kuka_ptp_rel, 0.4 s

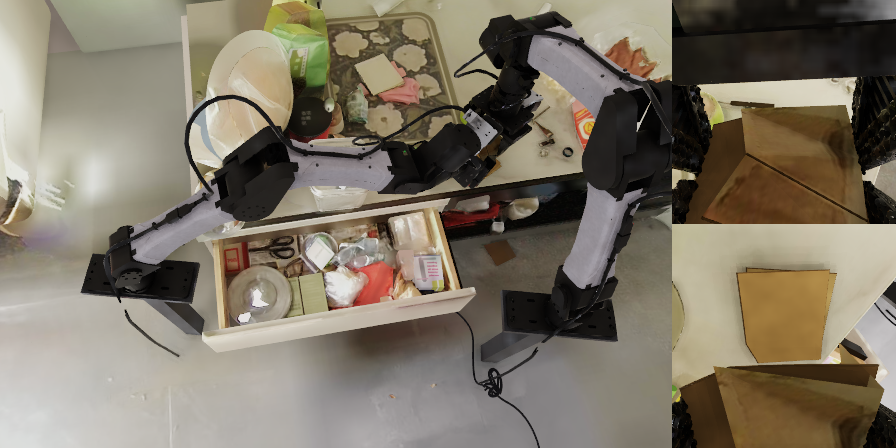R joints 22 115 96 -78 -4 67, 322 -252 528, -13 2 -99, -70 -71 8, 73. L joints -70 149 123 -2 -23 -11, 301 -231 527, 64 -63 -43, -71 -71 -1, 73. Camera -261 19 1340, 41 2 -91, 9 -100 2

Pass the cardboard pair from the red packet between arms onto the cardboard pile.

R: PTP_REL {A1 0.05, A2 -0.01, A3 -0.05, A4 0.05, A5 -0.04, A6 0.05}
R: GRIP(66.4)
L: PTP_REL {A1 -0.02, A2 -0.04, A3 0.13, A4 -0.93, A5 0.11, A6 -0.26}
L: GRIP(67.3)
